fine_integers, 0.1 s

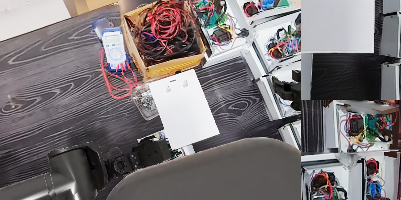R 297 -369 221, 66 2 -75, 4 -100 0, 49. L 196 -41 114, 6 -76 -65, -100 -8 0, 2. Camera 158 30 939, 23 -6 -97, -25 -97 0
29698,-36893,22071,-29268,-601,-11081,4916,19619,-4069,11445,17865,-16417,8242,206

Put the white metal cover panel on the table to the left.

29704,-36888,22074,-29265,-603,-11080,5044,19317,-1050,11529,17799,-16465,8208,0
